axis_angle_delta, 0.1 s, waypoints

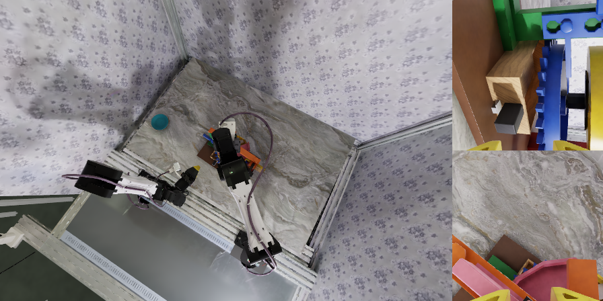R 359 67 265, 59 39 -71, 53 -85 -3, 19. L 189 132 77, 96 -17 -24, 22 -13 97, 24. Camera 168 -44 942, 20 11 -97, 50 -87 0

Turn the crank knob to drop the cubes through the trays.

right position: 0.3 -0.1 0.0; rotation: -0.94 -0.33 -0.05 1.8; gripper: 1.7
left position: 0.0 0.0 0.0; rotation: -0.82 -0.42 0.38 0.7; gripper: 2.3
